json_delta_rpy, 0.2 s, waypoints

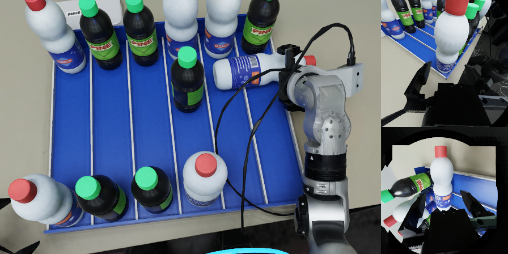R 426 -167 106, 66 7 -75, -74 -8 -67, 83. L 163 298 122, 54 -75 -40, -81 -58 0, 82. Camera 103 27 675, 36 -2 -93, -5 -100 0

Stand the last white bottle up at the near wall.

{"right": {"position": {"x": 18.7, "y": -1.9, "z": -22.5}, "rotation": {"roll": 0.0, "pitch": 0.3, "yaw": 0.1}}, "left": {"position": {"x": -0.1, "y": -0.2, "z": -0.1}, "rotation": {"roll": 0.0, "pitch": 0.1, "yaw": 0.1}, "grip": 1.00}}
